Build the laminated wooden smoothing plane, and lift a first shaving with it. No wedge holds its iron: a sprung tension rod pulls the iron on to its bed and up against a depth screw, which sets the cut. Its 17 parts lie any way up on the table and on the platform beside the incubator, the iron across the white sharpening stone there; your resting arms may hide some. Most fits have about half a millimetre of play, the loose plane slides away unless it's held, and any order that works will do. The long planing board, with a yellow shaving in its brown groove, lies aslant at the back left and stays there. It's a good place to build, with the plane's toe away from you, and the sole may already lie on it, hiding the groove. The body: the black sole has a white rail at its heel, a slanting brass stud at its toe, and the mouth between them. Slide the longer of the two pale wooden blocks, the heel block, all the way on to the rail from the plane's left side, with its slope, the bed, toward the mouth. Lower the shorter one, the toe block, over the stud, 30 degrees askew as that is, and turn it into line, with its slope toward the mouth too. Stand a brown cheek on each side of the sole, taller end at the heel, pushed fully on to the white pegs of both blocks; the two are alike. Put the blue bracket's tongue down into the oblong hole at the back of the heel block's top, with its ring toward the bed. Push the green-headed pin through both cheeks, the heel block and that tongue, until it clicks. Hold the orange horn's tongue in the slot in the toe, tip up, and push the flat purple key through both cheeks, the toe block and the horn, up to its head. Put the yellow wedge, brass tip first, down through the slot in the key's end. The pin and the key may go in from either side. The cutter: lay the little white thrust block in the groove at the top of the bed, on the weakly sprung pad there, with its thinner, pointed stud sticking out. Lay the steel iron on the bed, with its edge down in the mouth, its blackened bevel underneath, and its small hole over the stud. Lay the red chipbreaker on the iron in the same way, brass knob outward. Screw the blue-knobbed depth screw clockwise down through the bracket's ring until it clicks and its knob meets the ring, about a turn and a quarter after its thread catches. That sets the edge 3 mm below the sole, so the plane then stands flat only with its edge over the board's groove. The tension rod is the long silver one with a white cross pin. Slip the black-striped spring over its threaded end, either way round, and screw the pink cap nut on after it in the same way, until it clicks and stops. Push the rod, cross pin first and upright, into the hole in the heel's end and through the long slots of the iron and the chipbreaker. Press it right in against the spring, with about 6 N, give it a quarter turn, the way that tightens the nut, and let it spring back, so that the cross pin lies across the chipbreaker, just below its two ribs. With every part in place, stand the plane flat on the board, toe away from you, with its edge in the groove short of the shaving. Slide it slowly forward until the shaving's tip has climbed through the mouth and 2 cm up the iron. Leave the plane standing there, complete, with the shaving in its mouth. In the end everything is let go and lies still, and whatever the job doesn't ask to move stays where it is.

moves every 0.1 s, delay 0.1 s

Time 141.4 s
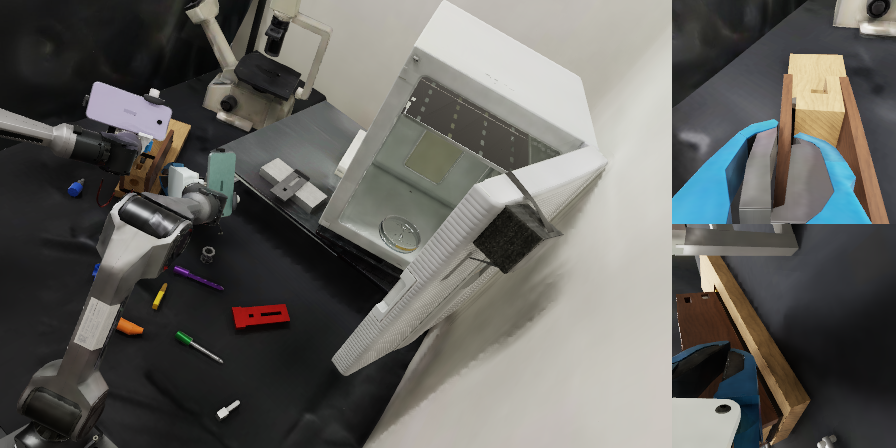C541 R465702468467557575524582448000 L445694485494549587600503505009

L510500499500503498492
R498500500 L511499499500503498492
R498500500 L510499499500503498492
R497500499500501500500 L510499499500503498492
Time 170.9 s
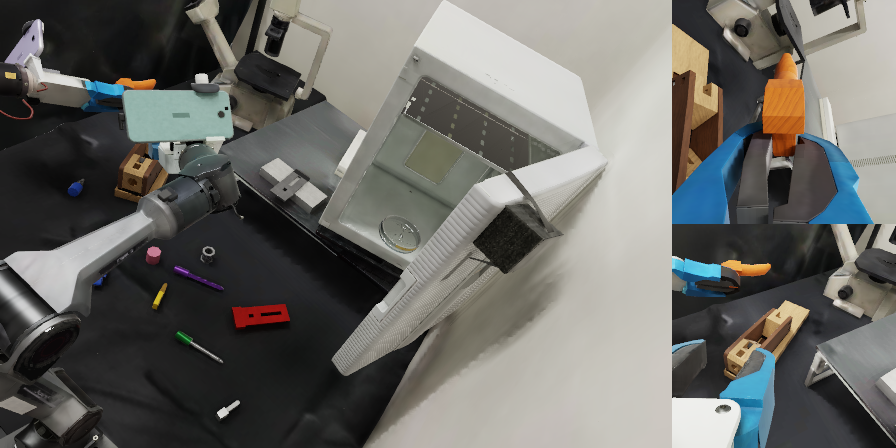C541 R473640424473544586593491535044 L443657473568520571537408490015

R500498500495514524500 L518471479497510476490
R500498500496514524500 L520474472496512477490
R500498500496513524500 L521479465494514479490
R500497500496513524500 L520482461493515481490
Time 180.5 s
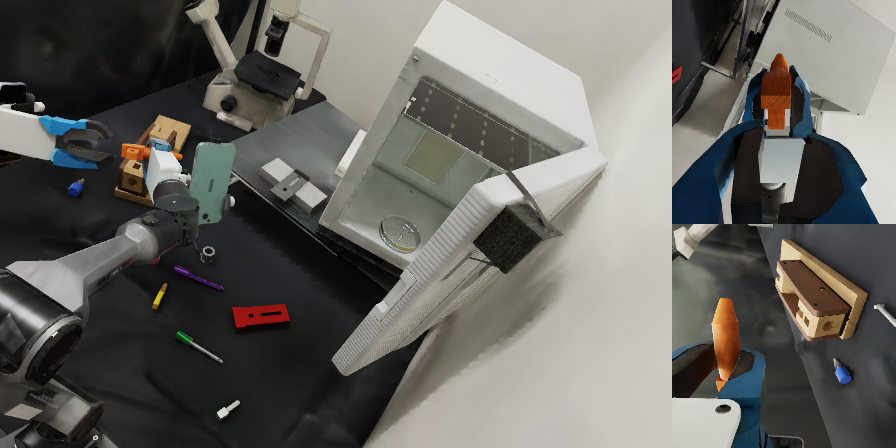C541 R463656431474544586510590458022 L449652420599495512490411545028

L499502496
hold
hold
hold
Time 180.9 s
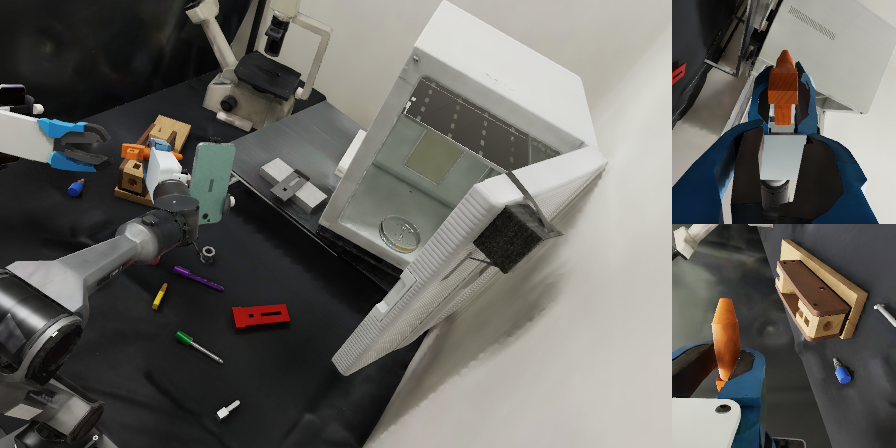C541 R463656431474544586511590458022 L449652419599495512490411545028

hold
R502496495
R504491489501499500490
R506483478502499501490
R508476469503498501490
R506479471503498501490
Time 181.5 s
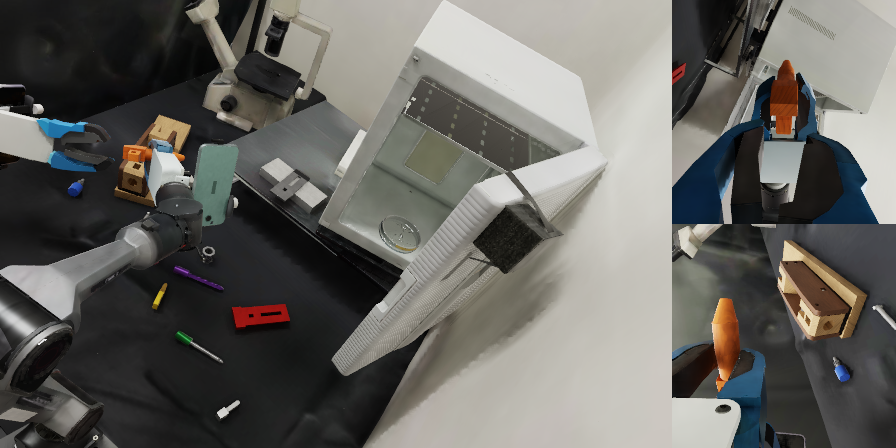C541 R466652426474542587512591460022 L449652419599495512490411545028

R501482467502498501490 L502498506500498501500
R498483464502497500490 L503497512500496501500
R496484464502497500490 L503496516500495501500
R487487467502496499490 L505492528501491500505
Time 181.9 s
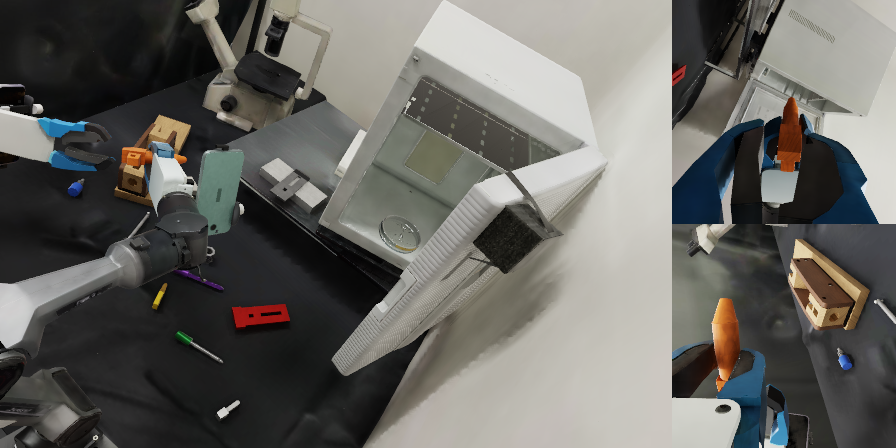C541 R467645415472539588513592463022 L449653421599496514491411545028

R479489470502495499490 L507486539500488500505
R476491474502495499490 L507485544500487499500
R471492479503494499490 L507486548498486500500
R467493483504493499490 L507488549497485500500
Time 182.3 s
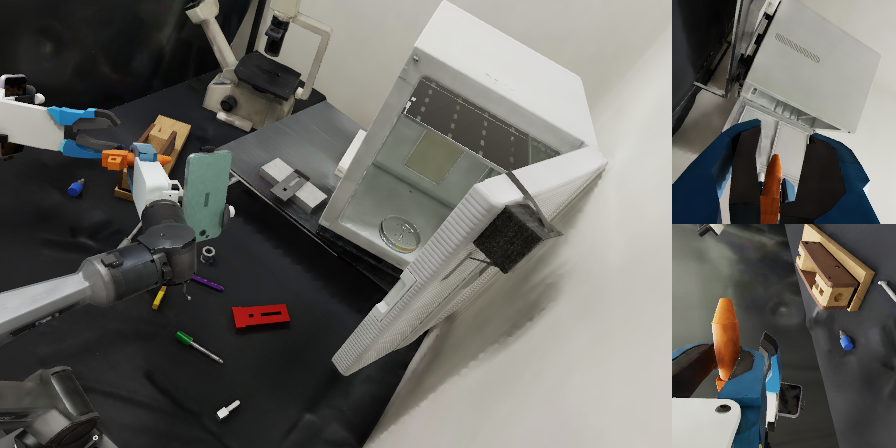C541 R460641406468537587518593467022 L451649432597496525485412544033

R464492486504492499490 L506488550497484500500
R460491485505491499490 L505490551495483500508
R458489484506491499490 L504491552494482501508
R461489484506492500490 L503493547494484501500
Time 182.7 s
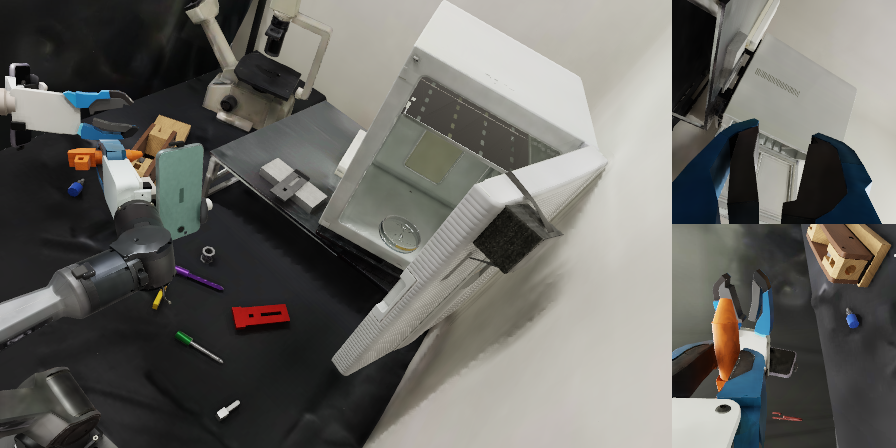C541 R447640401460534585524593473022 L452646446591498541478414545039

R464489483506492501490 L503497545492484502500
R465488483506493501490 L503500543490484502500
R473490486505494501490 L503502535490487502500
R479491488504496502490 L503507531488487503500
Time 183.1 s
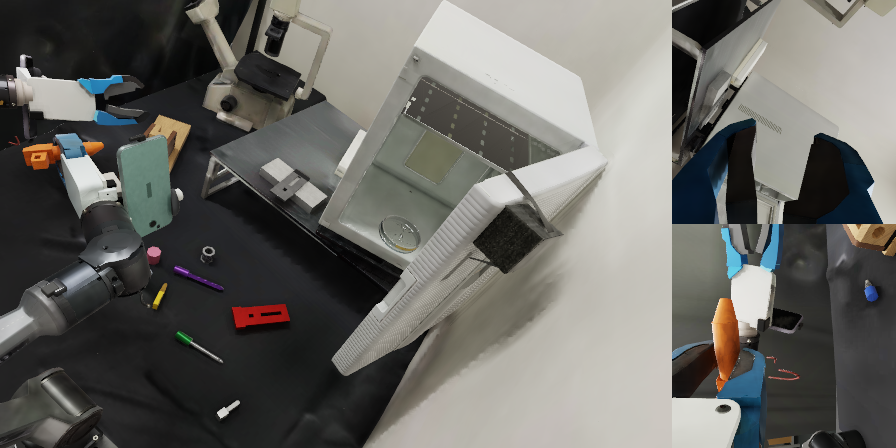C541 R434637394451530582529594483022 L453645459583504556471418549040

R484493491504497502490 L504512528485487504500
R490495495502498502490 L506519520481487506500
R495495498 L507525514479488507500
R500496501 L509531501477491507500
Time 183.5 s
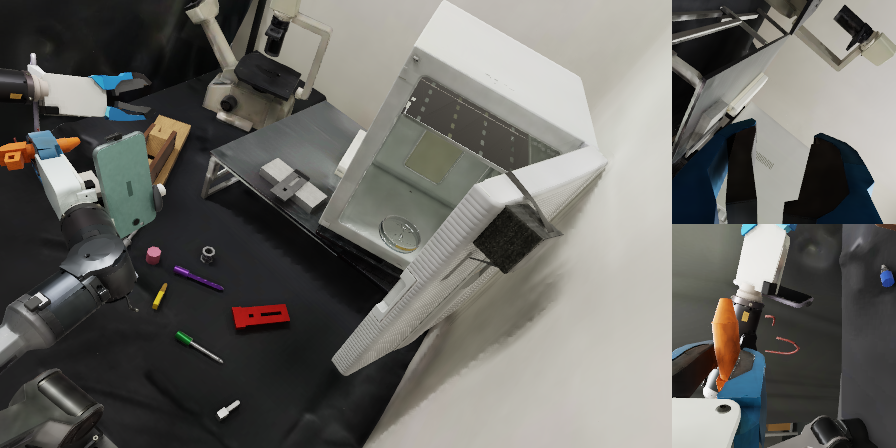C541 R430636391449528581529595486022 L454650466574519565468425558040

R501496501501501503490 L511535492477493507500
R501496502 L513537480478497509500
R500496501 L514536473478499509500
R500497501 L510526477484500507500
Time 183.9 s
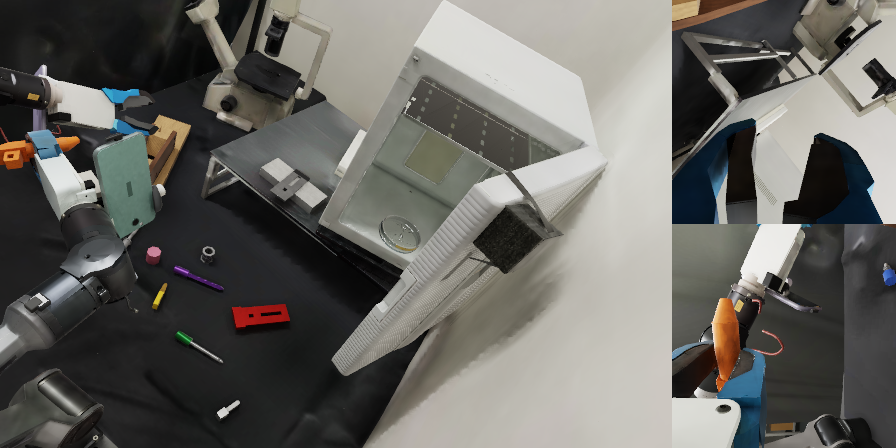C541 R430635391448526581528595487022 L457662462567541562468440573040

L510523472486502507500
L511522468486503507500
L511521466487504508500
L511522462486505508500
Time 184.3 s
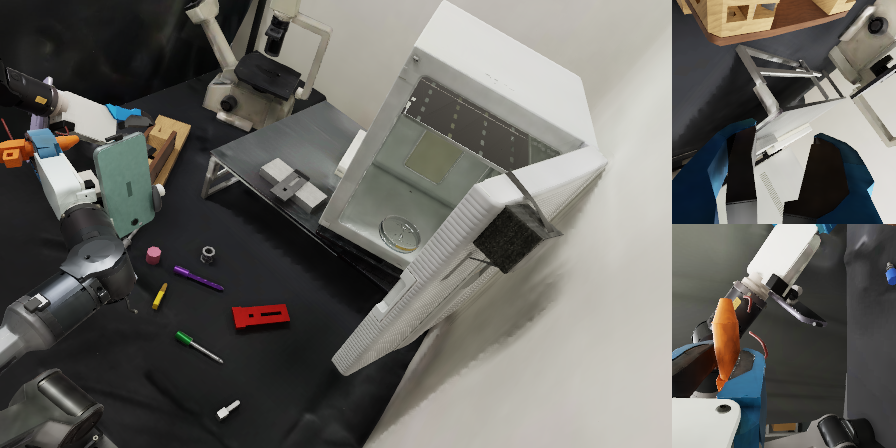C541 R430635392448526582527595487022 L459669452564555554473451583040

L510522460486505508500
L510521459486506508500
L513523459486507508500
L517525460487508508500
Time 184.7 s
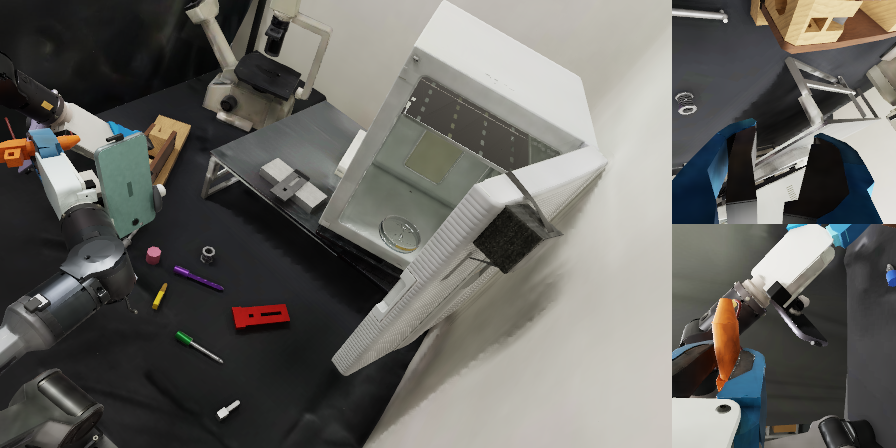C541 R430635392449526582527595487022 L462676441561567541480463591040

L518524463488509508500
L522525467488510507500
L525526470487511507500
L526526471488511506500
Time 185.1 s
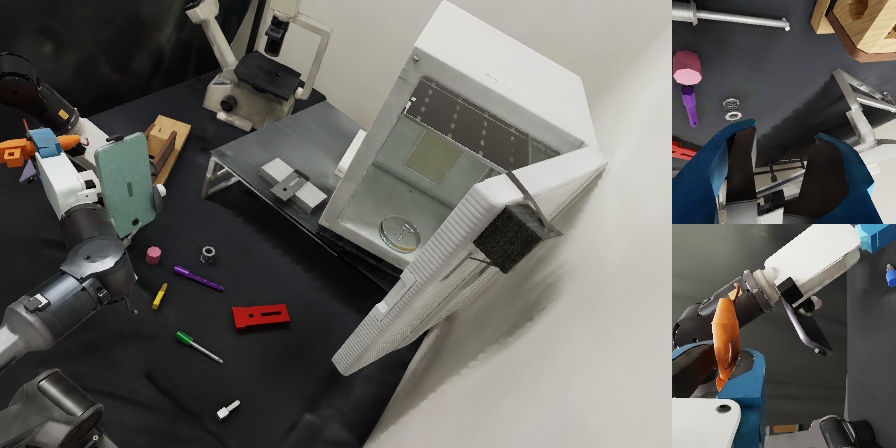C541 R430635392449526582527595487021 L468684431559577526490476596040

L527526470487511505500
L527524470487511504500
L526522471488511503500
L522518474489511502500
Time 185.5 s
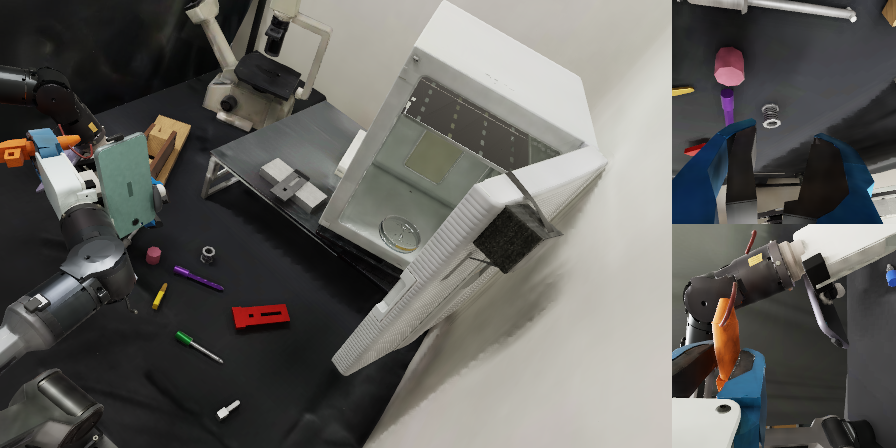C541 R430635392449526582527595487021 L477693422557582508501490599040

L519513477491510501500
L515509480492509501500
L513507483493508501500
L510505485495507500500
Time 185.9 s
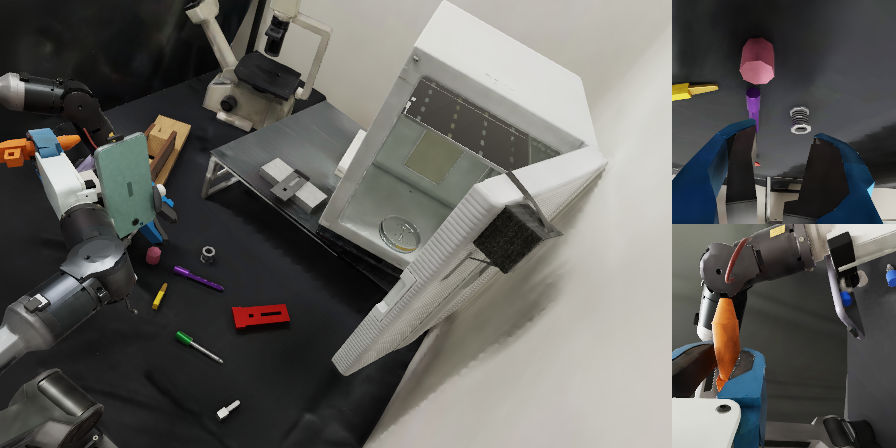C541 R430635392449526582527595487021 L482698417556583496508500600040

L507504487496506500500
L506503488496505500500
L507501489496505500500
L507501489497505500500
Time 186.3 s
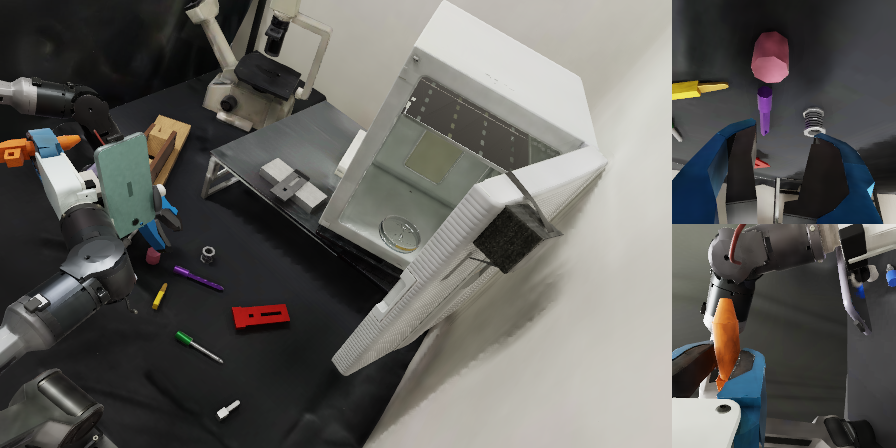C541 R430635392449526582527595487022 L484699414556582490511504599040

L506502489497505500500
L505501490497505500500
L503500491498504500500
L502499493499503500500
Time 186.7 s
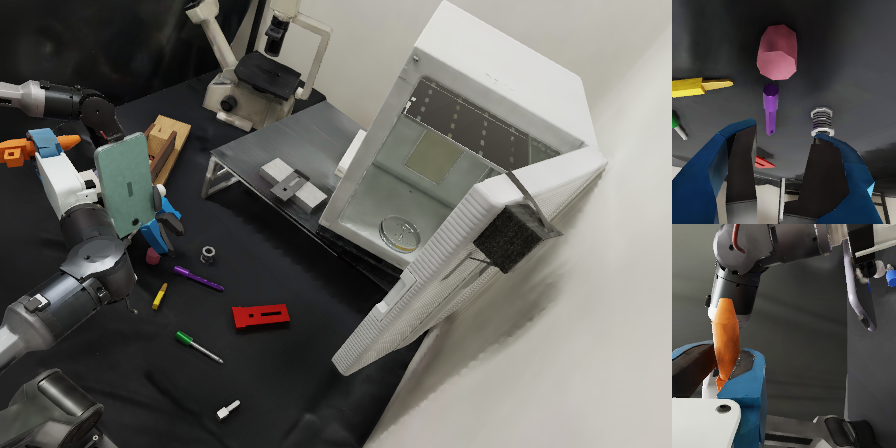C541 R430635392449526582527595487021 L486700413556582487514506599040

L501498494
L501498494
L501498494499503500500
L501498494500503500500
L500499495
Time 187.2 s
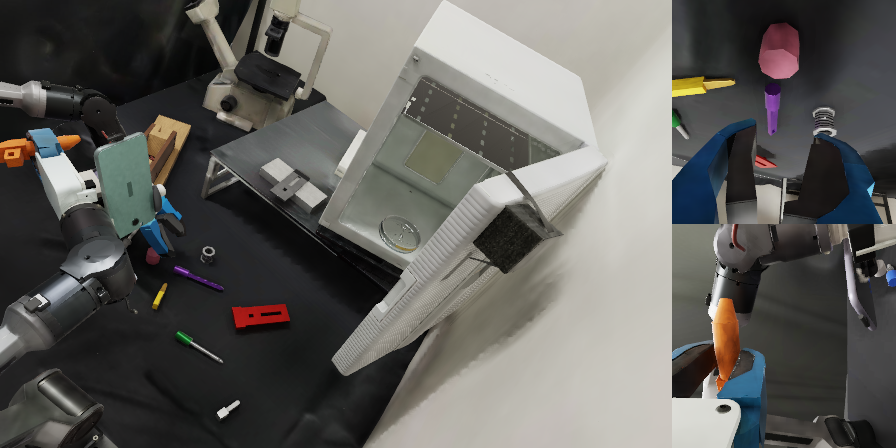C541 R430635392449526582527595487021 L486700412556582486514507599040

L500500496
L500500497
hold
hold
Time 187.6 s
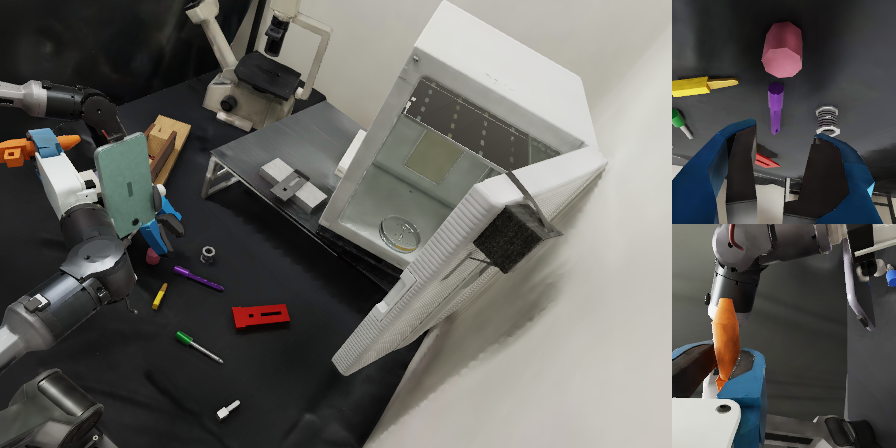C541 R430635392449526582527595487021 L486700412555582486515507599040

hold
L503508498498502503500
L506517495496504505500
L508526493495505508500
L508531491494505510500
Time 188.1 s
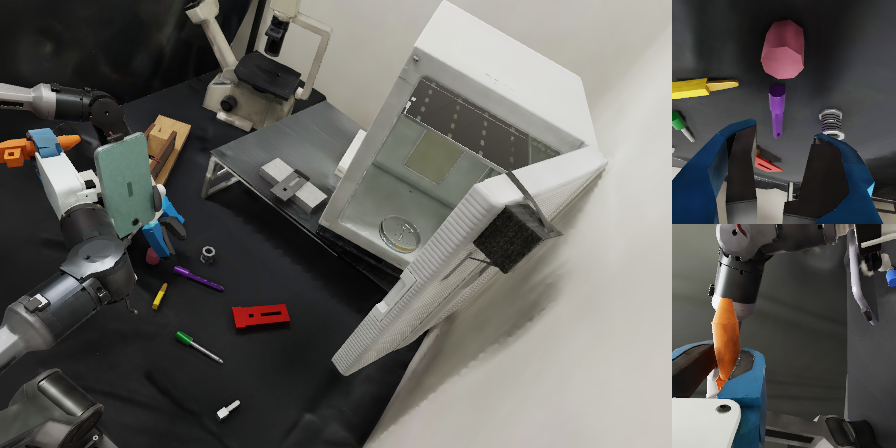C541 R430635392449526582527595487021 L488704411551584481518511598040

L507528492496504507500
L505523492498502505500
L504517495
L505513497
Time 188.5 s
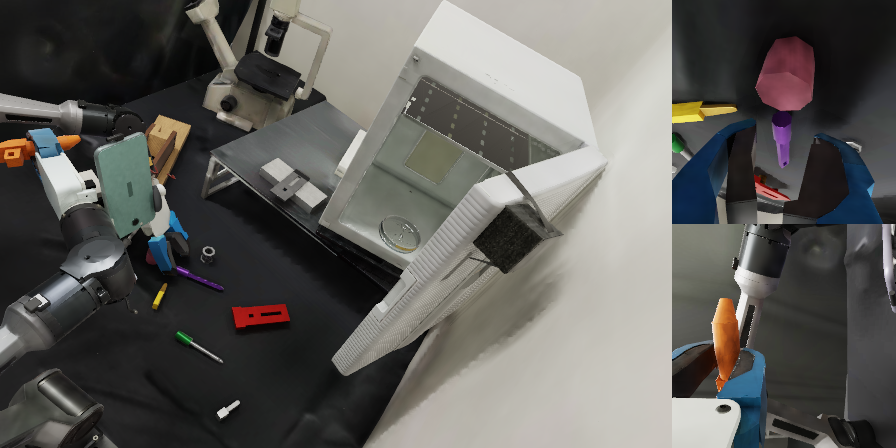C541 R430635392449526582527595487021 L490712408545586476522516596040

L504507500
L503503502
L502502503501499499460
L502502502501499499460
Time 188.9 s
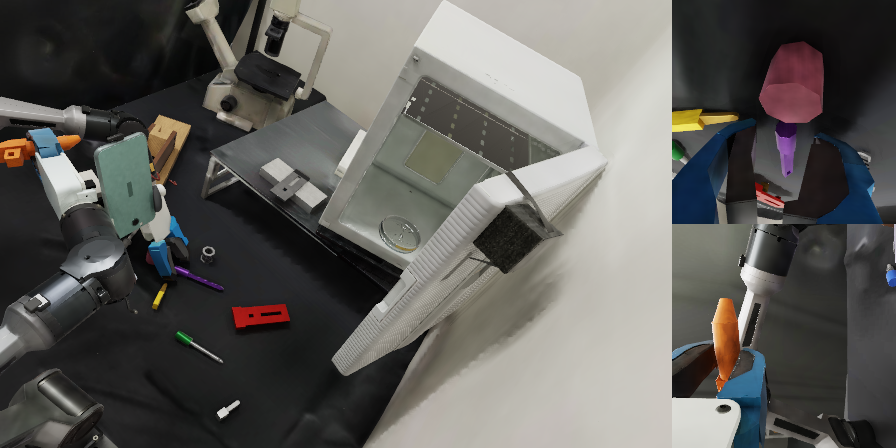C541 R430635392449526582527595487021 L490714408544586476522516596026

L502502502501499499475
L501502501500499500487
L500502501500499500487
L500502501500500500487
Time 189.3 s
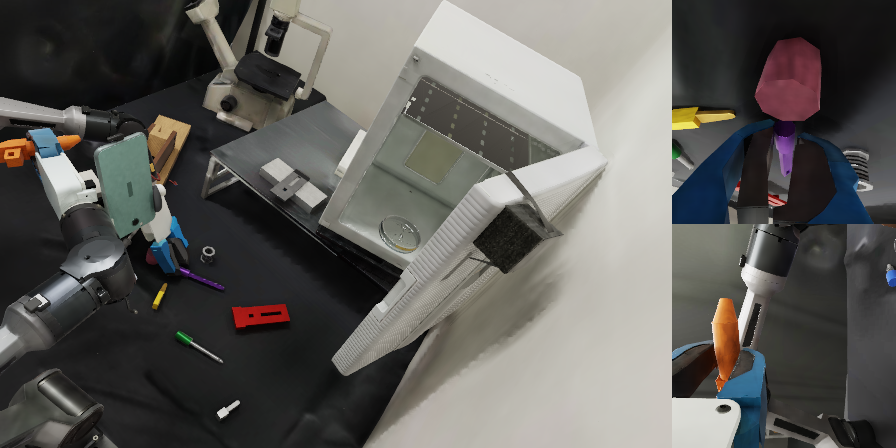C541 R430635392449526582527595487021 L491714408545586476521516596014

L499491501501499499490
L499481500
L499472501503497495490
L500464501504496492490
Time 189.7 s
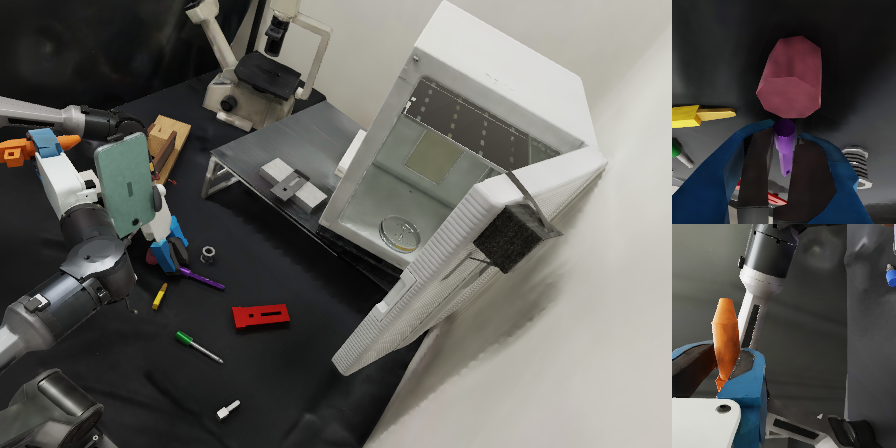C541 R430635392449526582527595487021 L491712408546586477520515597014

L500470501504496493490
L502481502503497495490
L502491502
L501496502
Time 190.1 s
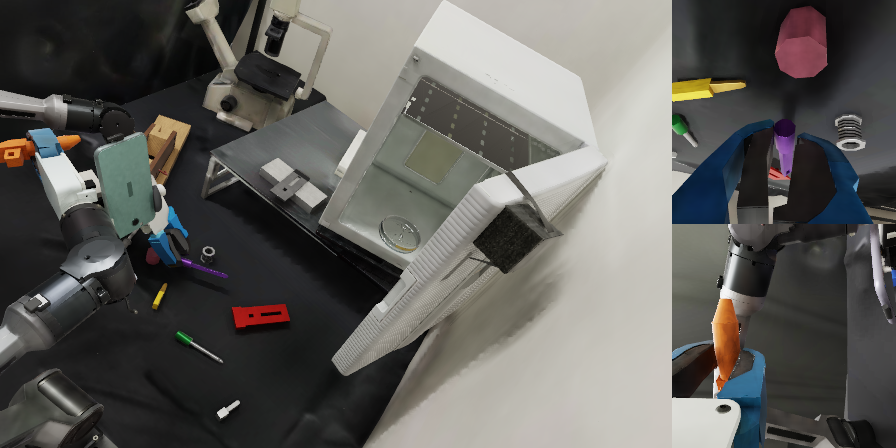C541 R430635392449526582527595487021 L491705408552584481519511598014

L501495502
L501494502
L501494502
L501496502
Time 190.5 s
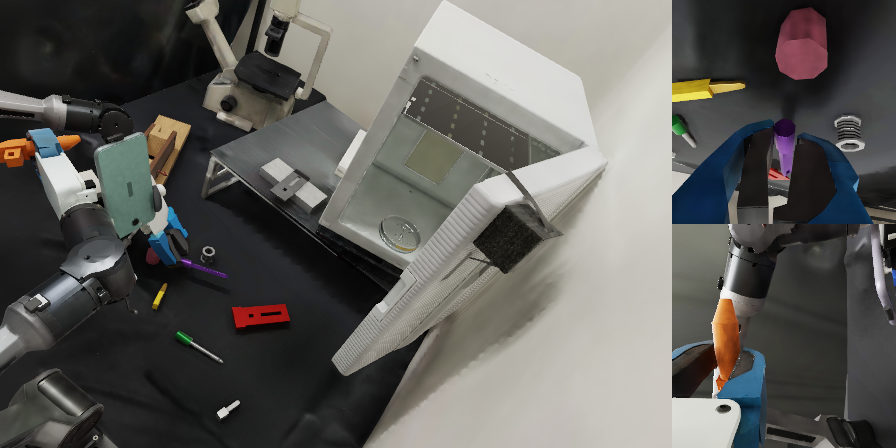C541 R430635392449526582527595487021 L491705408552584482518510598014

L501497501
L501498501
L501498501
hold
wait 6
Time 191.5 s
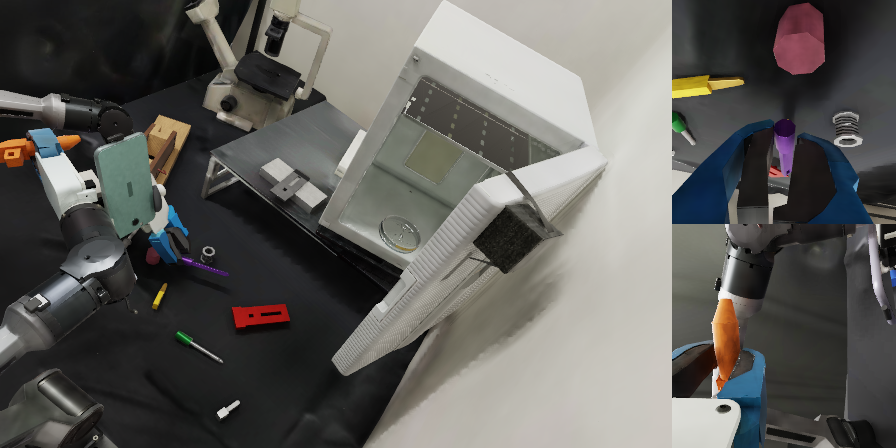C541 R430635392449526582527595487021 L491704408552583482518510598014

hold
L499494505501500499490
L498489510502500497490
L494479518504500495490
L491472526506500493490
L491475526506500494490
R504503504500501499490 L489476527506500494490
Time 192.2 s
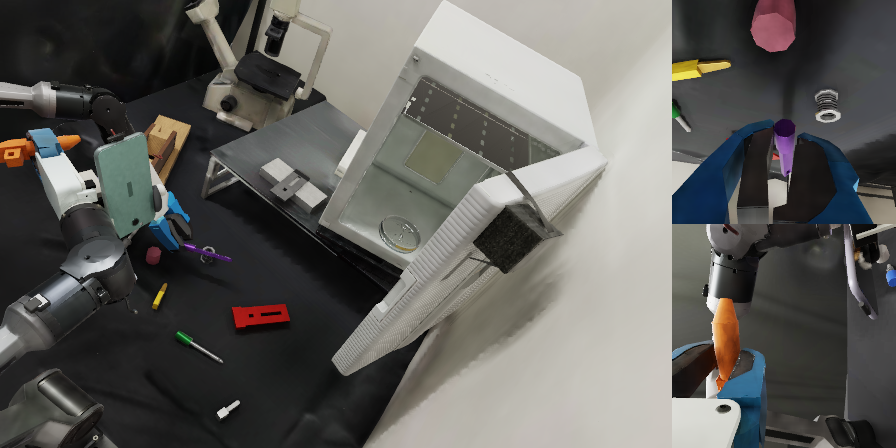C541 R430635392449526582527595487021 L490695415558580487518503598014

R507505508500502497490 L488477526506500494490
R509507512500503497490 L487476527507500494490
R516514521499505494490 L485479531508500494490
R521520528499506491490 L484481533508499494490
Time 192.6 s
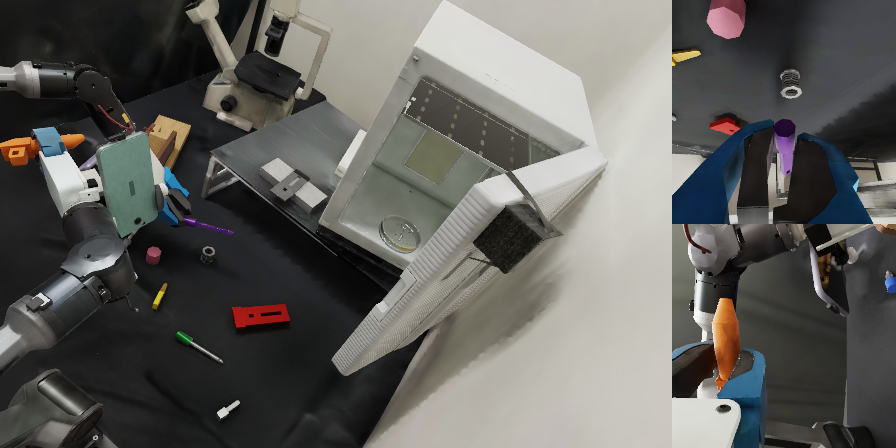C541 R432635395451526583528595487021 L486686424564577494518493598014

R524523531498506490490 L484485533507499495490
R525526532499506488490 L484490534507499496490
R524527532499506486490 L483492535508499496490
R524527532500506485490 L482494536508499496490
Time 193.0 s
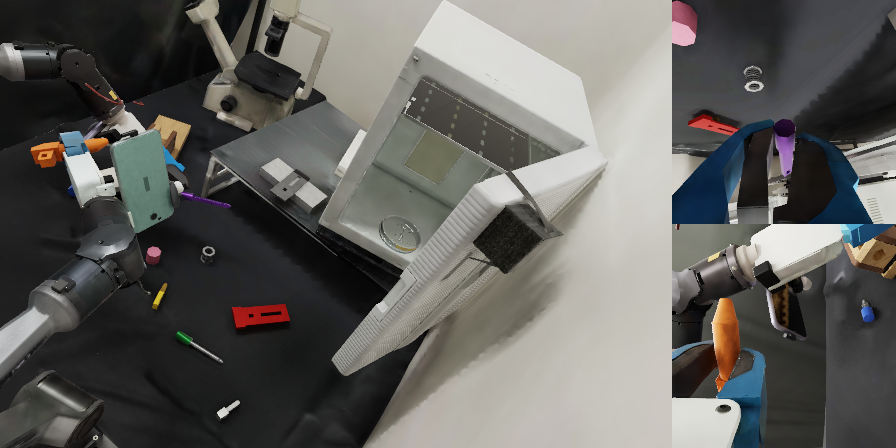C541 R439643404460532586537591483021 L481681436568573503516482597014

R518520523500505489490 L487498525505499497490
R517520522500504488490 L486497525505499498490
R517523524500504486490 L483497528506498498490
R518527527499504483490 L480495532508498497490
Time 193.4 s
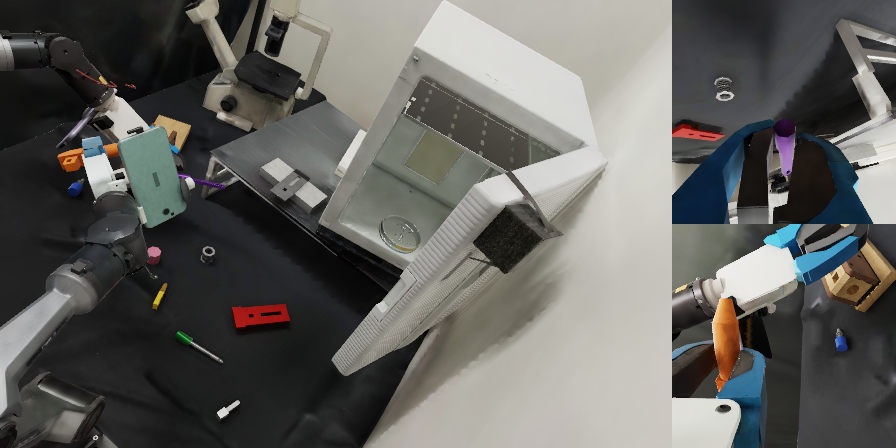C541 R444650413468537587546586480021 L476678446570571509514474595014

R519527528500504481490 L476495537509497497490
R518526527501503481490 L475495537510497498490
R517522526502502480490 L475495536509498498490
R514520525502502481490 L474495534509498499490
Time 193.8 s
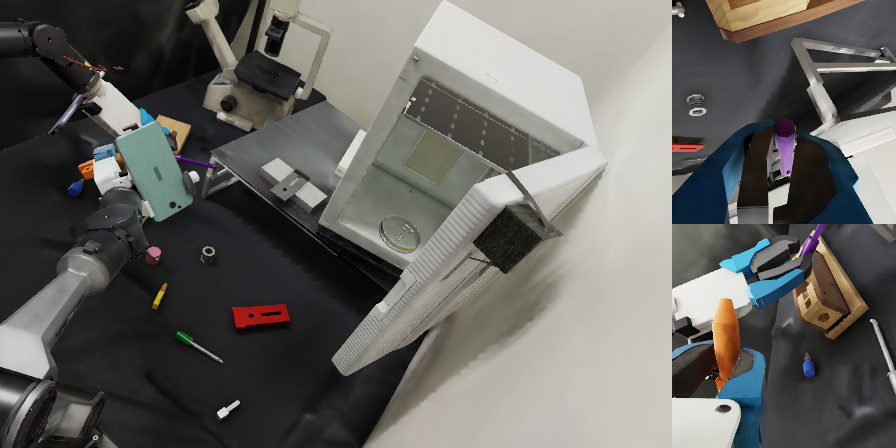C541 R450659421479542588561576478021 L468676458572567520510462592014

R512519524502502481490 L472496534509497499490
R511518523502501481490 L472497533509497500490
R510515521503501480490 L471497532509497500490
R508512520503500480490 L470497531510497500490
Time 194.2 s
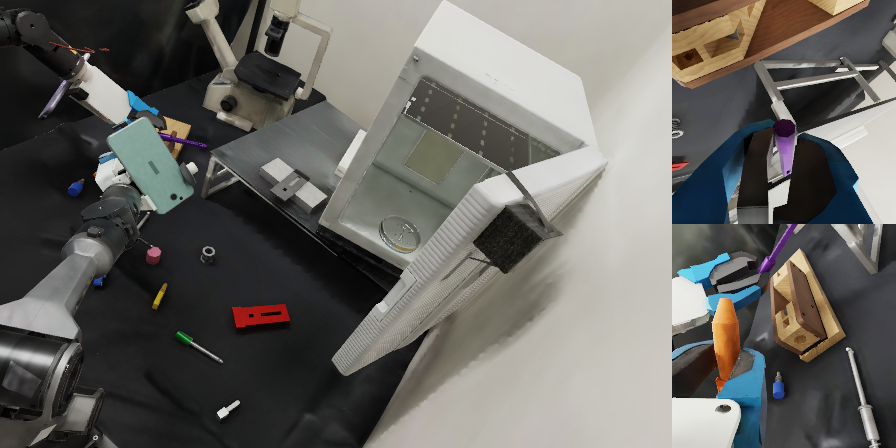C541 R452666428488544589573565477021 L459673469571564529508451587014

R507510520504500480490 L469497530510497500490
R505509519504499480490 L468497529509496501490
R503507519505499480490 L467498529509496501490
R502505519505498480490 L466498528509496502490
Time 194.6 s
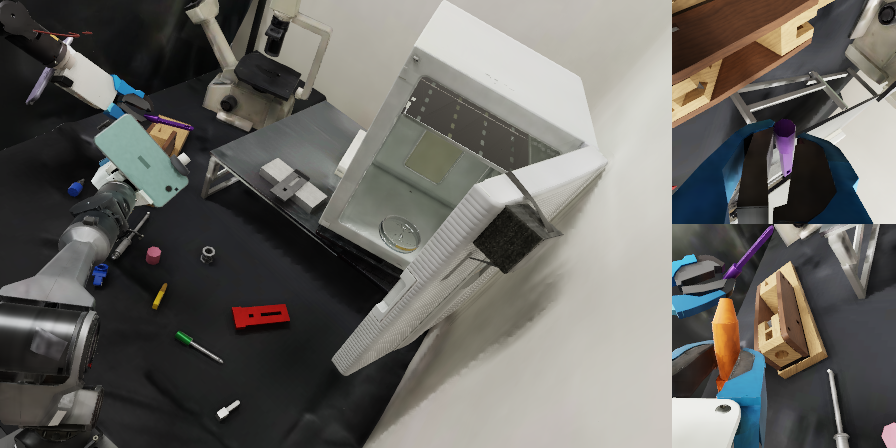C541 R453671433497543590584550479021 L448671479569560540505441581014

R500503518506498481490 L465499527509496502490
R498501517506498481490 L464500526509496503490
R496499517506498481490 L464500525509496503490
R494499517507497479490 L465507525507496503490
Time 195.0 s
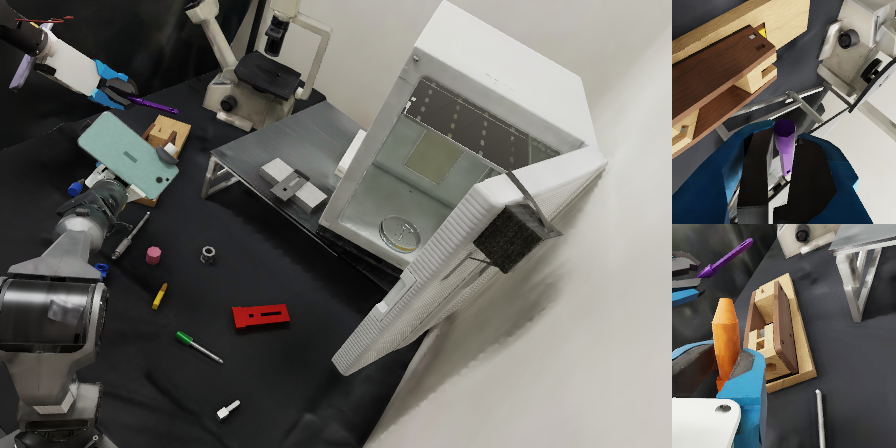C541 R452674438502540592592535483021 L436669489565557549504432573014

R492497517508497479490 L466514525505496504490
R493494515508497482490 L473516520503496503490
R491492513508497482490 L478525518501497504490
R489491512508496482490 L482535517498497504490
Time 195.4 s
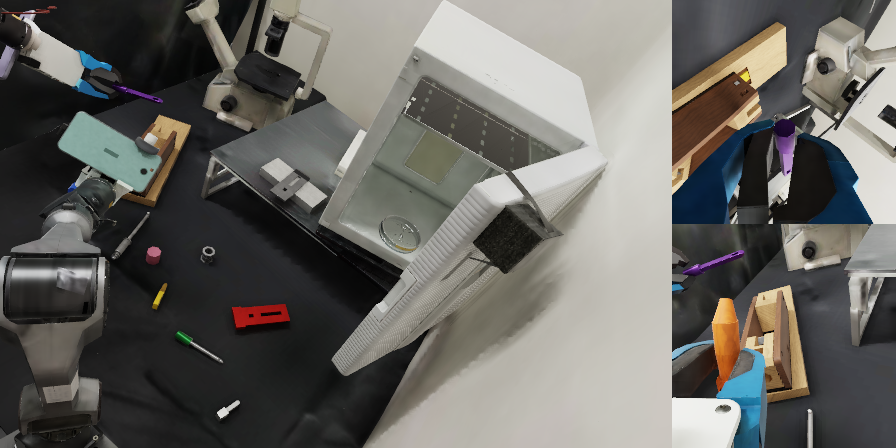C541 R450675442506533594597519486021 L426672496561556556505427568014

R488491512508496483490 L485539517497498504490
R490491510507497486490 L486545515495498504490
R491490508506497489490 L487544513495498503490
R493490506505498491490 L489540510496498503490
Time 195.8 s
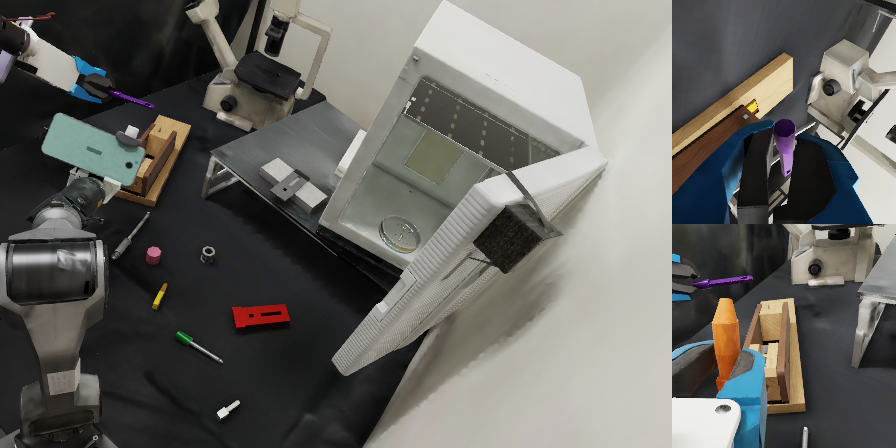C541 R447675444508528596599507490021 L421682501557560556507428569014

R494490506504498493490 L491532508496498502490
R496490505504498494490 L495528505497498501490
R497491505503498496490 L497525503497499500490
R498491504503499496490 L498525502497499500490
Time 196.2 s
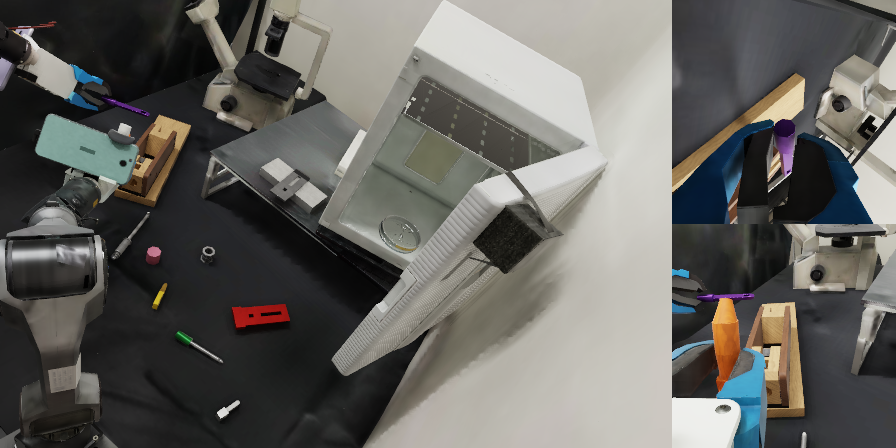C541 R446675444508527596600504491021 L419689503554562557508429570014

R497491504503499497490 L499523501496499500490
R498492504503499497490 L499521500496499500490
R499494503 L499519500496499500490
R499497501 L500519499497499500490
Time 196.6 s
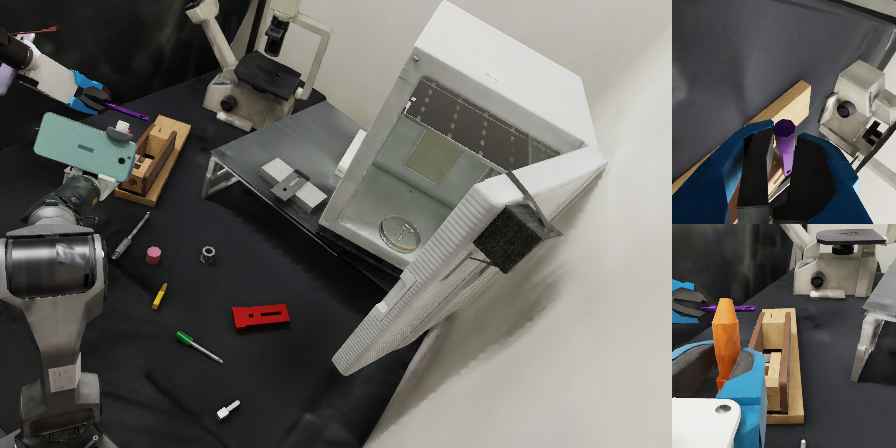C541 R446673445508524597600501492021 L419692504554563556508430571014

L501519498497499500490
L502519497497500500490
L503516497497500500490
L503514496497500499490
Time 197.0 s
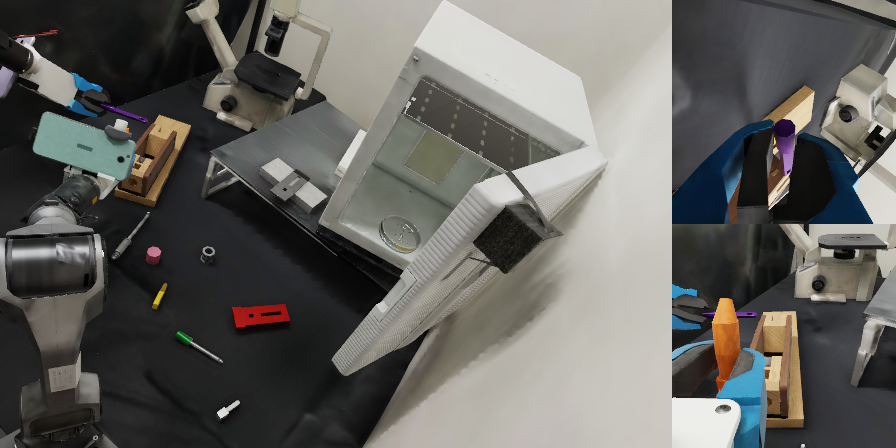C541 R446673445508524597600501492021 L419695505553563557508430571014

L503512496497500499490
L503511496497500499490
L502511496497500500490
L502511496497500500490
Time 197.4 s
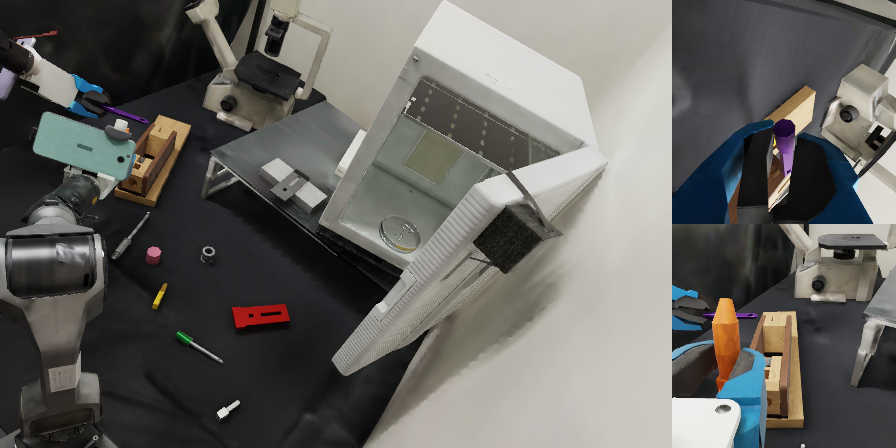C541 R446673445508524597600501492021 L419695505553563557508430571014

L502510496
L502507497
L501503499
hold
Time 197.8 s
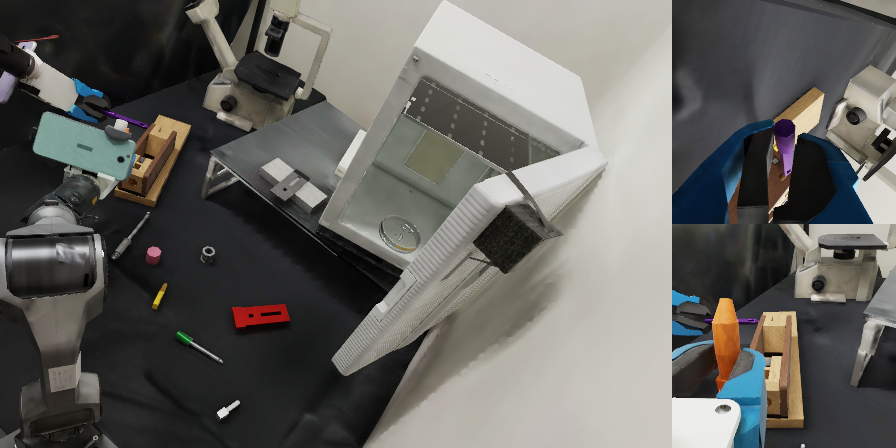C541 R446673445508524597600501492021 L419698503553564555508431572014

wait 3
L501499500499500500490
L501499500497500500490
L501499499496501500490
L501499498496501501490
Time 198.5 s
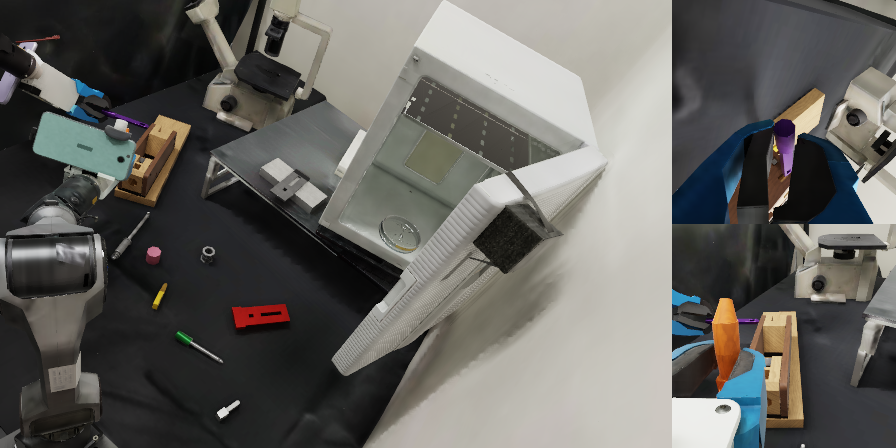C541 R446673445508524597600501492021 L420698504553565554507433574014

L500501497495501501490
L500501497494501501490
L500502497494501501490
L499502497494501501490
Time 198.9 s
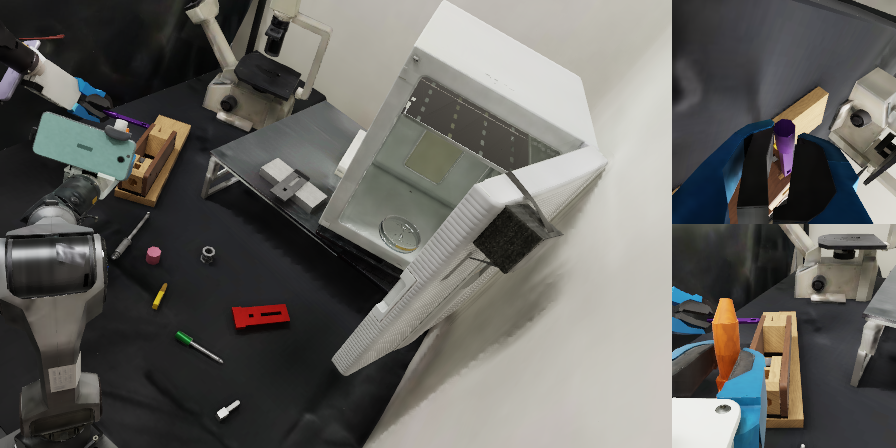C541 R446673445508524597600501492021 L421698504554568550507437577014

L498502497494501502490
L497501498495501502490
L497501497495501502490
L497502498496500501490
